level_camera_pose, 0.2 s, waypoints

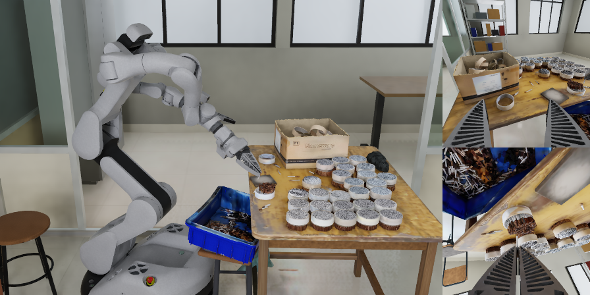R 151 737 1719, 66 61 -44, 67 -21 72, 3. L 40 660 2115, 88 38 -30, -33 1 -95, 119. Camera 843, 0 34 94, 100 0 0
R538684680566561456567479572003 L510665779588538470467501405119

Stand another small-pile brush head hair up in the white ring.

R538685683570556456561484578000
